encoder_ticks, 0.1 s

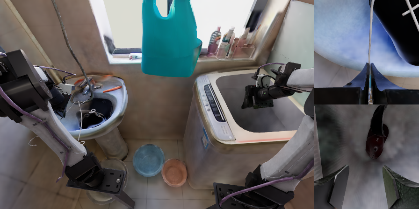R joints -22 107 71 -27 -21 -25, 400 -381 529, 53 17 -83, 17 -98 -9, 59. L joints 46 106 72 -38 1 42, 252 557 524, 23 22 -95, 8 -98 -20, 2. Camera -107 5 1034, 68 11 -73, 13 -99 -3
1799,3263,2858,1743,1809,1763,59,2567,3257,2871,1615,2055,2527,2

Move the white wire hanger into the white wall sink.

1789,3185,2877,1661,1779,1782,60,2607,3306,2976,1630,2112,2609,0
